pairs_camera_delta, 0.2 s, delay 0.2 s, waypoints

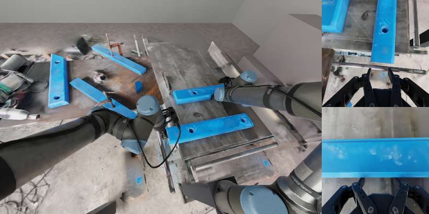R 443 -70 918, -15 31 94, 97 -15 21, 88. L 18 139 653, 23 48 85, 32 78 -53, 55. Camera 705, 9 -54 -84

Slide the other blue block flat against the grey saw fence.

R: position x=-2 y=-5 z=+3 rotation rx=+0.0 ry=+0.1 rz=+0.1 | L: position x=-2 y=+6 z=-2 rotation rx=+0.8 ry=-0.1 rz=+2.7 grip=-1
